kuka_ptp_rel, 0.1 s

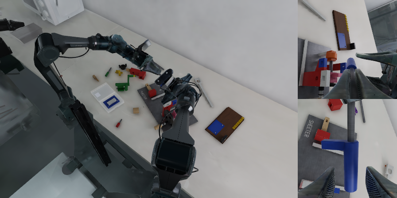R joints 25 87 -60 39 31 -88, 332 -61 224, 45 57 -69, 88 -17 44, 38. L joints -18 88 -62 -68 40 21, 333 26 264, 36 -79 -49, -17 -57 80, 8. Camera -153 -356 907, 44 39 -81, 67 -75 0

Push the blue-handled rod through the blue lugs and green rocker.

R: PTP_REL {A1 -1.15, A2 -1.53, A3 -0.14, A4 -0.24, A5 2.02, A6 2.06}
R: GRIP(39.4)
L: GRIP(0.0)
